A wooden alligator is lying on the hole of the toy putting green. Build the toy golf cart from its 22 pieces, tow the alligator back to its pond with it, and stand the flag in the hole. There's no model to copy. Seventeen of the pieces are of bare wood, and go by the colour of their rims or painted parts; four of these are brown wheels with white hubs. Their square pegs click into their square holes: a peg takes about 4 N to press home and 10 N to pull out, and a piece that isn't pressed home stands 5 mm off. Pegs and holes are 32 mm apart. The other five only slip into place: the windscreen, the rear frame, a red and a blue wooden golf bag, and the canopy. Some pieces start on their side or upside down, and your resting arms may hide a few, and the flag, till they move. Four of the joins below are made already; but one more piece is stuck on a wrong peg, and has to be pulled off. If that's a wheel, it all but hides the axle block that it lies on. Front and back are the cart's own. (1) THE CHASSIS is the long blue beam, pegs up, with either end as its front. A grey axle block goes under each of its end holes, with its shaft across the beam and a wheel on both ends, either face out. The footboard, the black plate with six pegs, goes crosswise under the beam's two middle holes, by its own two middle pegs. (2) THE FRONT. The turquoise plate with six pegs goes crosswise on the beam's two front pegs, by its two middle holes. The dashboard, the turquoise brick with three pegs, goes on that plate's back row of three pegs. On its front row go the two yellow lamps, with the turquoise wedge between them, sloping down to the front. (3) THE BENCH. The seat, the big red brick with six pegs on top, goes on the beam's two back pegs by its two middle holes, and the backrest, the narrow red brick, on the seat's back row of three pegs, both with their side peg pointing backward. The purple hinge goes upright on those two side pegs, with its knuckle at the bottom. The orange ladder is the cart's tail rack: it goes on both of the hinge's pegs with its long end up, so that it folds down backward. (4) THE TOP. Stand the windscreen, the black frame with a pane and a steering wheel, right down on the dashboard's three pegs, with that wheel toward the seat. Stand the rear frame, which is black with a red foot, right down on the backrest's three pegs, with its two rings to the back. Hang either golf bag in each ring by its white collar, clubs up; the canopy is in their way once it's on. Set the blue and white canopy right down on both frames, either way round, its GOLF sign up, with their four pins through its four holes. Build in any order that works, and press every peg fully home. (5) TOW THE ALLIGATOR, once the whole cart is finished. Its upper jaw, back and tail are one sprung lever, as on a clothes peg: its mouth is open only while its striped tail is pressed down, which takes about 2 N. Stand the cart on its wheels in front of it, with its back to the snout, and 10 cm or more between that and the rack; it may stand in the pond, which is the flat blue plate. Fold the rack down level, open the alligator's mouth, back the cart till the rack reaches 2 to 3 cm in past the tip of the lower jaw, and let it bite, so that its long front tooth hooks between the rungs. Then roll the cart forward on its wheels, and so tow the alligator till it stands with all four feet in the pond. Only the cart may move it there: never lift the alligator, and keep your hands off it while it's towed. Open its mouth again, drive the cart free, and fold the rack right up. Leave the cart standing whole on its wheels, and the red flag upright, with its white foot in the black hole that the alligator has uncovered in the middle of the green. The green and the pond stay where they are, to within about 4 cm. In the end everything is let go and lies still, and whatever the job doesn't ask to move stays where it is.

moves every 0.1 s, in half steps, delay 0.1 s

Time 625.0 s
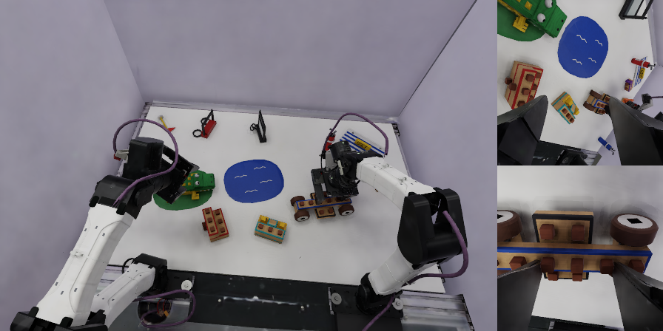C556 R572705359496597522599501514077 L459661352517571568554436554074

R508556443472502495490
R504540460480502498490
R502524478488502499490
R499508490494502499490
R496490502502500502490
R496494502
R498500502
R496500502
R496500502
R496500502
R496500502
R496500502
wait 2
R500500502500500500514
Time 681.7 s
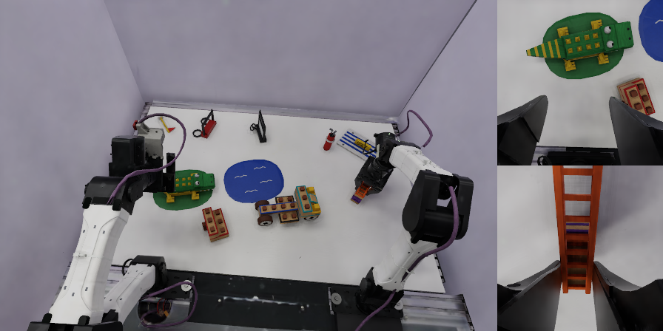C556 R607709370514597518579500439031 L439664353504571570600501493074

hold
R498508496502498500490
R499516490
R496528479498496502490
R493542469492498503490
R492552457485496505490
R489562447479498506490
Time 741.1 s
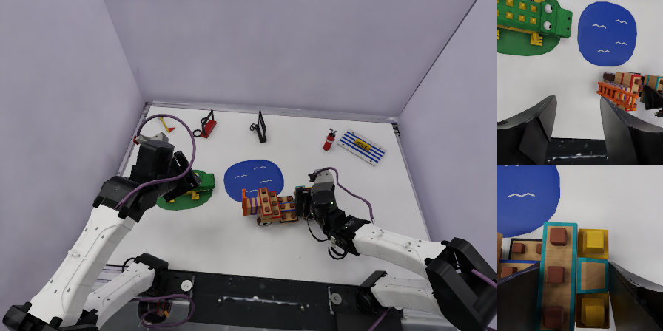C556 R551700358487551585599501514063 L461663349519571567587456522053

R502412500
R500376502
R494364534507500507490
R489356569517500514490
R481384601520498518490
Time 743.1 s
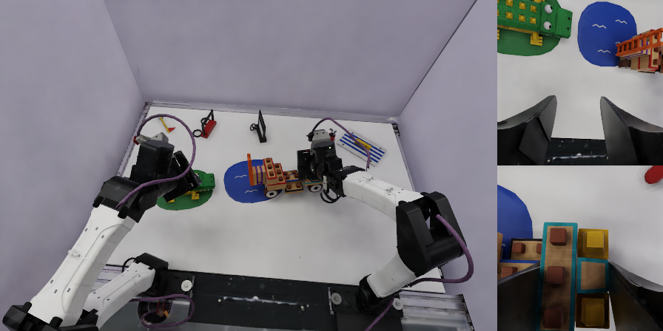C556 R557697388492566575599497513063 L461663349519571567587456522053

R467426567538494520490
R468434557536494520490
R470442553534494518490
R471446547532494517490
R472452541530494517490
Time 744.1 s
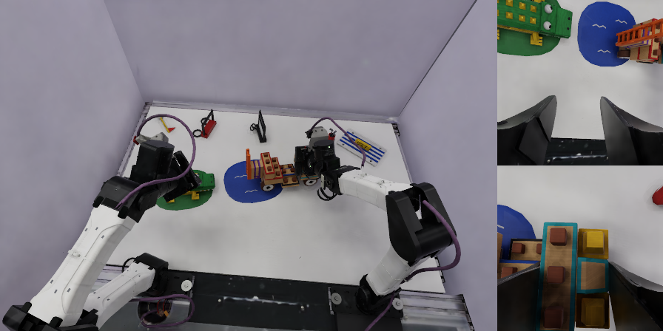C556 R555699393488560579599500515063 L461663349519571567587456522053

R487460527521498510490
R487460527519498510490
R489460527519498510490
R487460525519498510490
R487460525519498510490
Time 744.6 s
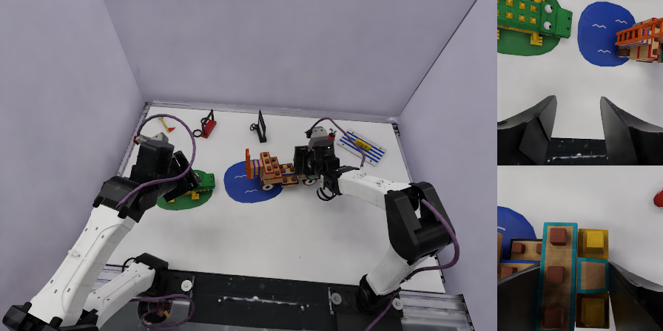C556 R554699393487559580599501516063 L461663349519571567587456522053

R487460525519500508490
R490460523517500508490
R490462523517500508490
R492468517513500507490
R495474514510500505490
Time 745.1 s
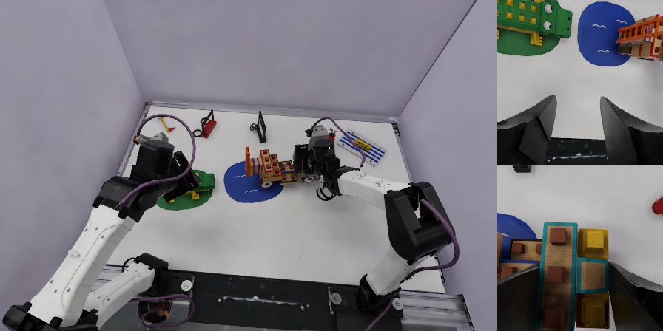C556 R554696396486554583599502516063 L461663349519571567587456522053

R495482508506500505490
R498488504
R498490502
R498490502
R496490502
R496490500
R496492500
R496492500
R496490502
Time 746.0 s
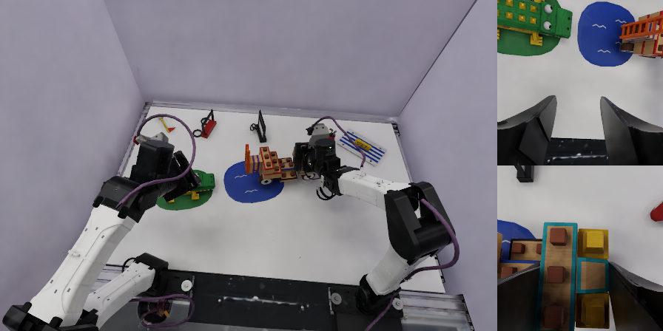C556 R553695396485553584599502516063 L461663349519571567587456522053

R498490502
R498492500
R500492502
R500492502
R500492502
R500492502
R500492502
R500494502
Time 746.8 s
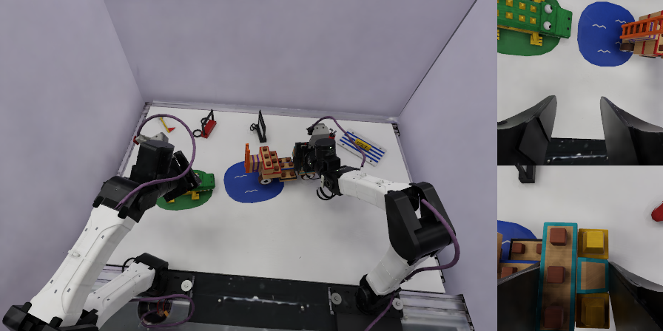C556 R553695396485552584599503516063 L461663349519571567587456522053

hold
hold
hold
R500504498
R500504498
hold
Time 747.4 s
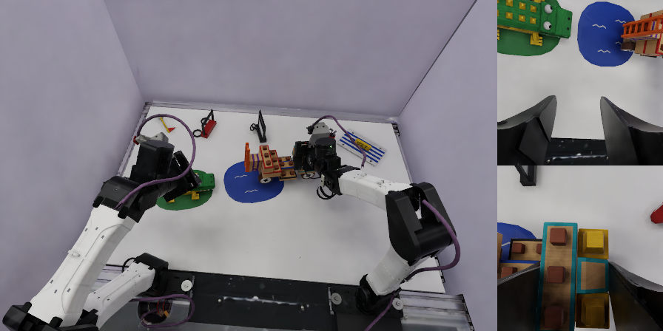C556 R553694397485552584599503516063 L461663349519571567587456522053

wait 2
R502512500
R502520500
R502520500
R502528500500500498490
R502534500
R502538500
R502542498
R504552496
R505562494494500495490
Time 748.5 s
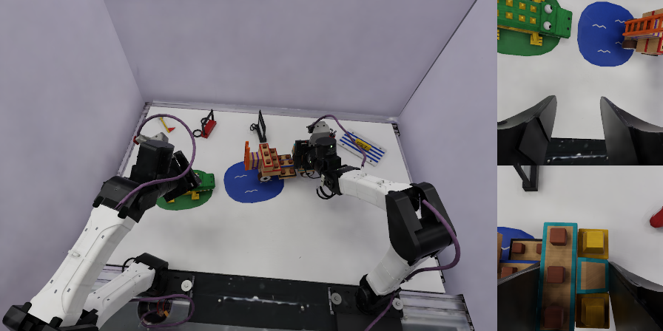C556 R553692398484549586599504516063 L461663349519571567587456522053

R507566493494500495490
R507566491492500495490
R507562489492500495490
R507556491492500495490
R507554491492500495490
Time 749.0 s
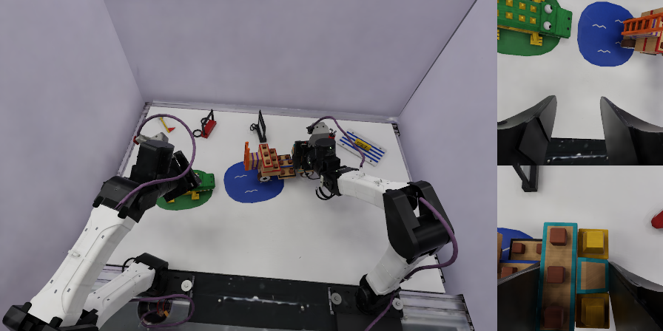C556 R552694398484549586599504516063 L461663349519571567587456522053

R507554491492500495490
R507552489492500495490
R507536491494500495490
R504512496
R504504498
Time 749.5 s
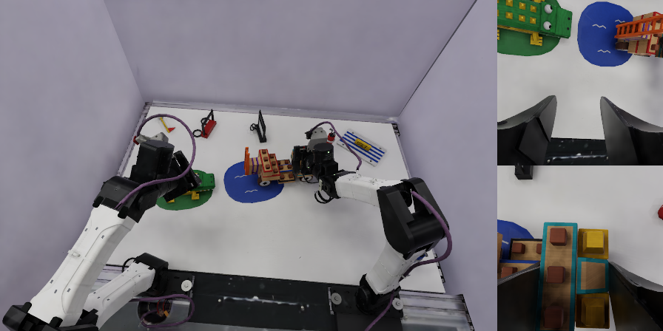C556 R553700397484551585599504516063 L461663349519571567587456522053

R504504498
R504504498
R502504498
R502504498
R502504498
R502504498
R502504498
R502504498
R502504498
hold
R502504498498498500523
R502504498498498500523
R500504498498500500522
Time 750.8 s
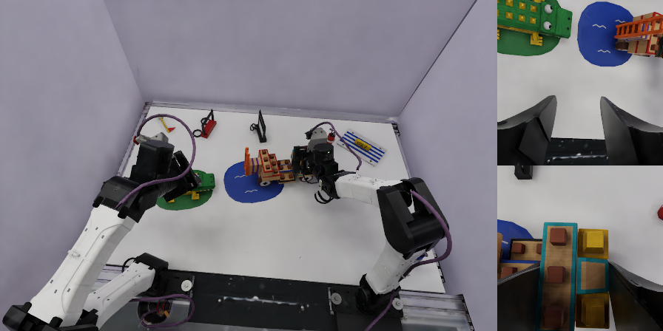C556 R553698399484548586599504516083 L461663348519571567587456522053

R501516488490498497500
R502526482486498495500
R504526482486498495500
R502524482486500495500
R503522486488500495500
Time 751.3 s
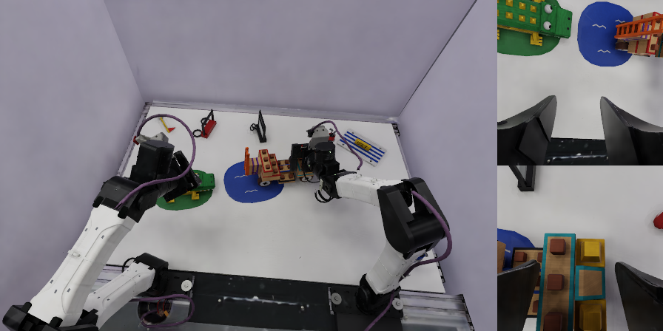C556 R553698399484548586599504516085 L461663348519571567587456522053

R503516490492500497500
R503488488
R504460484
R505420472
R506384464
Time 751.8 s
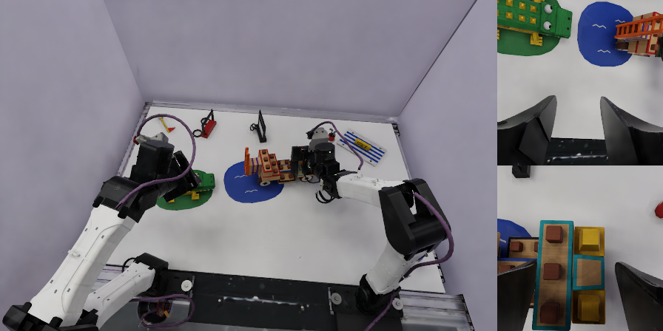C556 R554698395485553584599503516085 L461663348519571567587456522053

R486376503
R465388543508498501500
R449434567
R447484569498498496500
R451516563492500495500
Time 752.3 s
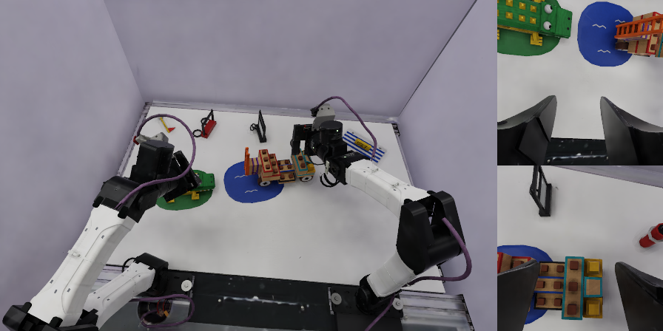C556 R548675403482545587598504518085 L461663348519571567587456522053

R453518565496502496500
R452504571
R450496575506502499500
R446502577508502499500
R444512575506502499500
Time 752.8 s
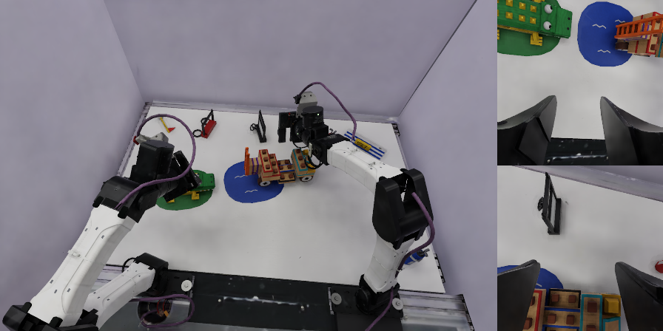C556 R539676417481546587598504520085 L461663348519571567587456522053

R444520573506502497500
R442524570506502497500
R443530566508502497500
R445530561506504499500
R459524544506504499500
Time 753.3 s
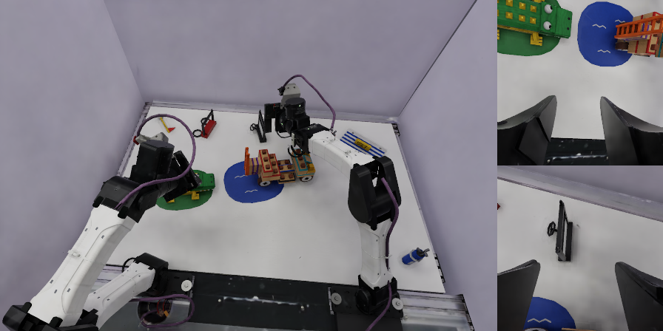C556 R528681431480543588598503521085 L461663348519571567587456522053

R466524535506504499500
R473522527506504499500
R475520530506504499500
R473520527506504499500
R475518524506502499500
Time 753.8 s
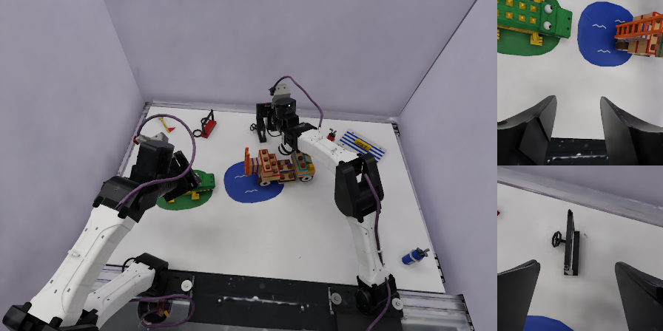C556 R523686436480543588598502521085 L461663348519571567587456522053

R478514520506502499500
R480512518506502499500
R482510518508504499500
R482510518508504499500
R482510516506504499500
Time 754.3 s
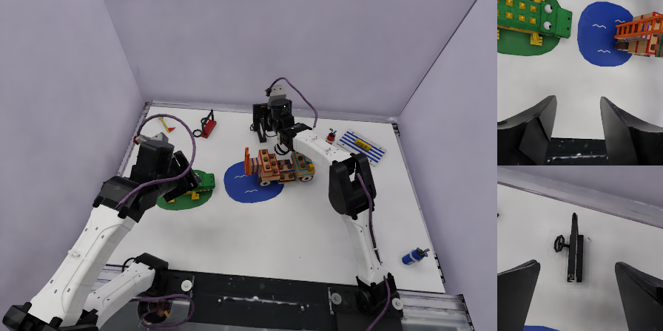C556 R521689438480543588598502521085 L461663348519571567587456522053

R484504514508502501500
R489498511508502501500
R491496509506502501500
R491496509506502501500
R491496509506502501500
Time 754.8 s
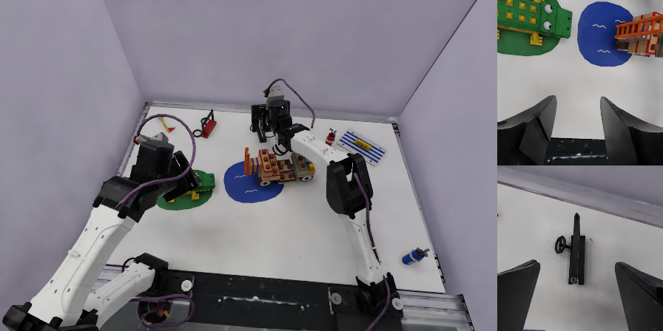C556 R520690439480542588598502521085 L461663348519571567587456522053

R491498507506502501500
R493498505
R496496504
R500496504
R502496504
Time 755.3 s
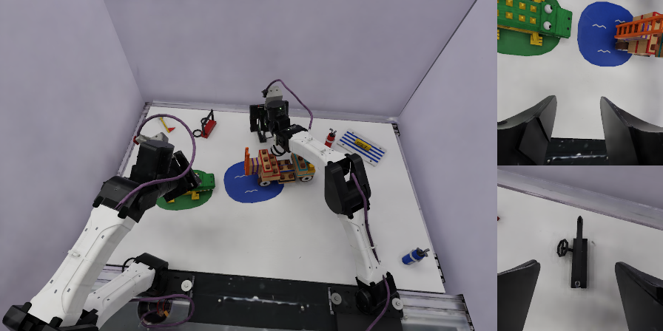C556 R519690439480540589598502521085 L461663348519571567587456522053

hold
hold
hold
hold
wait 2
R500516504500502498460
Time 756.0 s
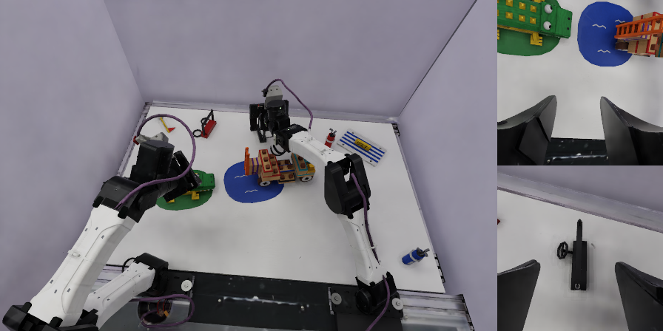C556 R519690440481539590598502520085 L461663348519571567587456522053

R499526510500502498460
R497534514500502500460
R497528510500502500481
R497520508500500500486
R497506510
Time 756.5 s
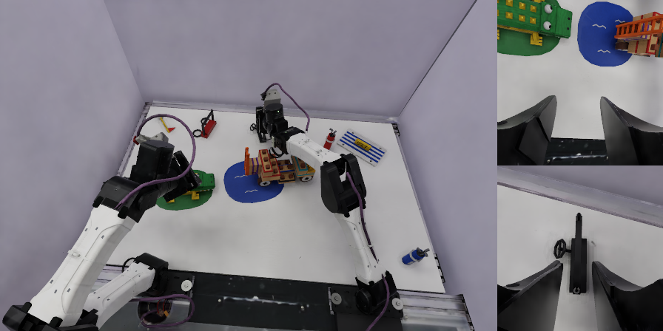C556 R518697441482541589598501520029 L461663348519571567587456522053

R497502512
R497506510
R499512508
R499516508
R499508508
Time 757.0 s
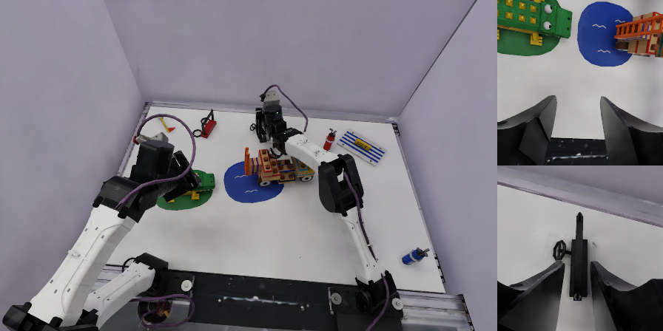C556 R518699443482541590598501520028 L461663348519571567587456522053

R499502506
R502496504
R502492504
R502492502
R502492502
R502494502
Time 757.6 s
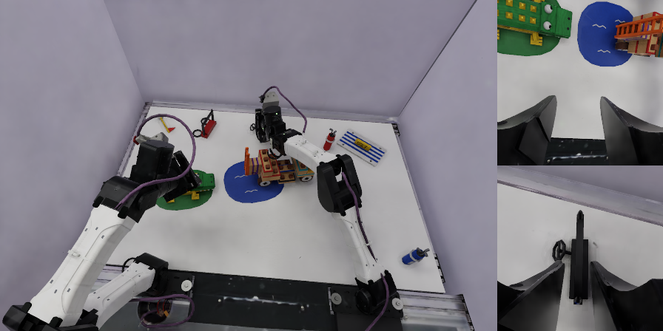C556 R518700443482540590598501520028 L461663348519571567587456522053

R502496502
R502496500
hold
R500498500500500500472 L521480512506512503537
R498498500500500500472 L540460524512524503537
R498498500500500500483 L541458526514524503526
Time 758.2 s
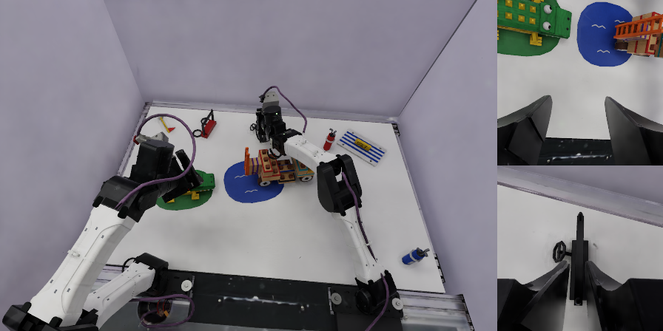C556 R517699443482540590598501520008 L462661349521570568587455519089

R500498500500500500493 L553462534518532504500
R502498500500500500493 L560472540521538506500
R506470501500500500493 L570470545526544505500
R512440503 L573464550530546503500
R514428501 L562468545528540503500
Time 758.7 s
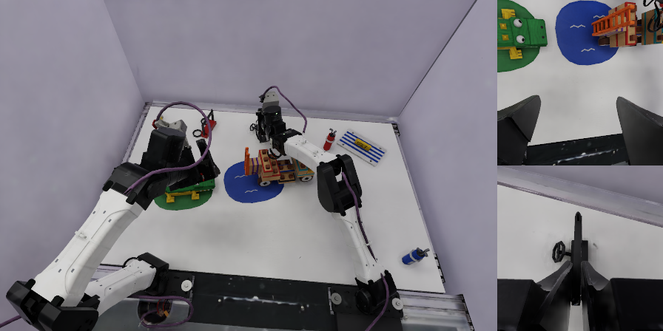C556 R518699443482541590598501520008 L472657355533567567591458498090

R528408499 L560470542526538503500
R545400493 L558472540526536501500
R558384488 L560472540526536501500
R545386489506500505493 L547476531522530500500
R545386477506500505493 L549476531522530500500
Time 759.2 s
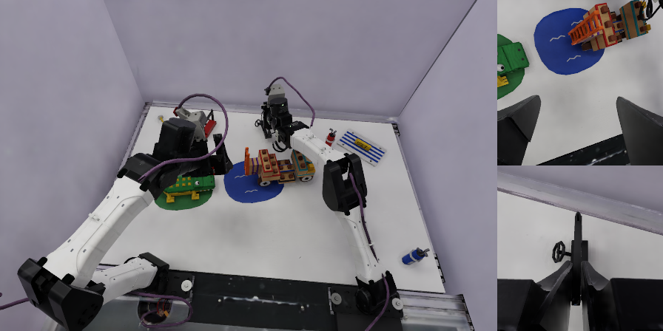C556 R525688445483541590598501518008 L480656361544562565589460478090

R544402464 L551476533524532501500
R551416455 L559476536526534501500
R536432462 L549480531522528500500
R537424458 L551480529522530498500
R545422452 L553478532524532499500
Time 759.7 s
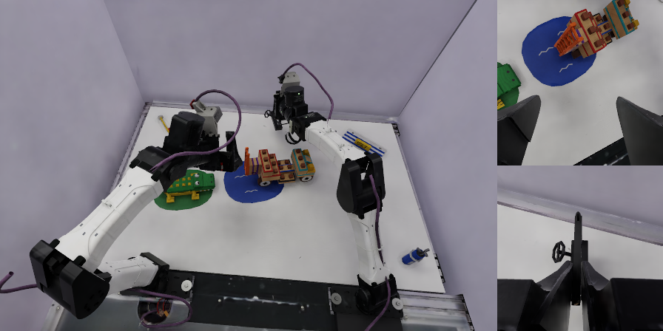C556 R532675441483539590598502518008 L487656365552558562585464462090

R554422443 L561478536526536499500
R543428454 L549480529522528498500
R542426448504500502493 L551482529522530498500
R540432440 L553482528524532499500
R548440427 L561482534526536499500
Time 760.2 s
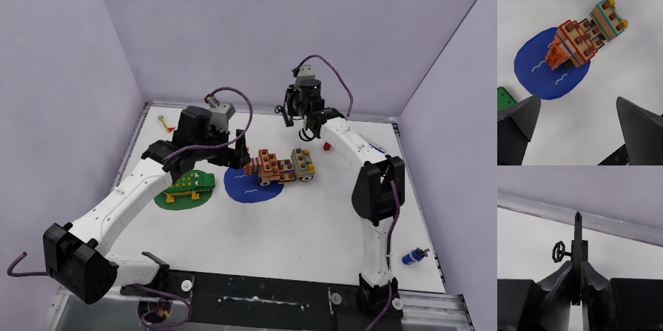C556 R542666434484540590599501516008 L494655370561555558579468447090

R534442443 L549486527522530498500
R535440437 L550488525522530498500
R536450427502500502493 L552486525524532499500
R539462412 L561486533526536499500
R529464431 L552488525522530498500
